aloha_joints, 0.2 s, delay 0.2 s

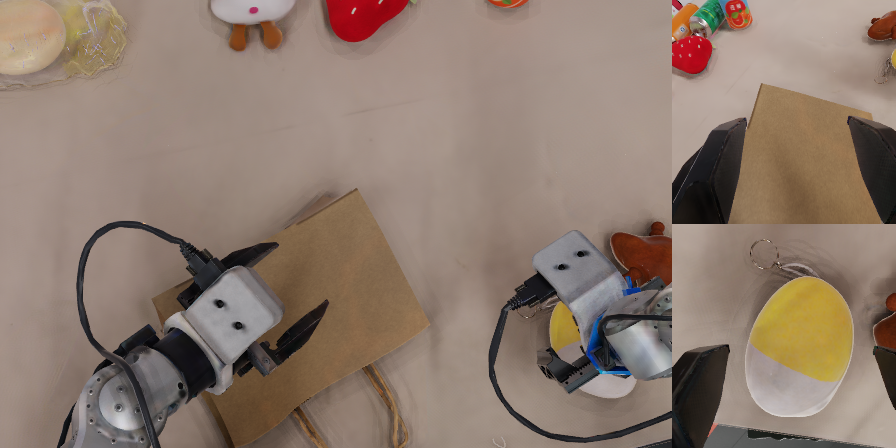R joints -70 -73 54 1 112 81 -34, 276 -230 56, 25 -7 -97, 38 -91 17, 82. L joints -46 39 -11 -24 -32 60 -31, 337 25 158, 53 -75 -38, -84 -52 -16, 56. Camera 141 23 817, 34 -6 -94, -17 -99 0
[-0.794, 0.687, -0.194, -0.422, -0.567, 1.043, -0.533, 0.68, -1.223, -1.275, 0.943, 0.022, 1.957, 1.412, -0.596, 1.00]

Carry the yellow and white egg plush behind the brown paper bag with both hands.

[-0.794, 0.687, -0.194, -0.422, -0.567, 1.042, -0.533, 0.68, -1.296, -1.070, 1.100, 0.346, 1.935, 1.518, -0.590, 1.00]
